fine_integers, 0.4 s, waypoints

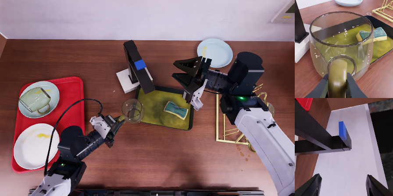R 412 -89 277, 40 91 -14, 22 5 97, 47. L 280 105 123, 67 -66 -34, -70 -71 2, 17. Camera 149 -1 707, 36 1 -93, 2 -100 0
41157,-8878,27685,6654,21597,19514,4659,28033,10503,12314,21007,-8440,14556,1704

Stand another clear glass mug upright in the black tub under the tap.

41929,-5535,26931,3944,22389,19395,4593,28334,6602,13259,20136,-9513,14410,0
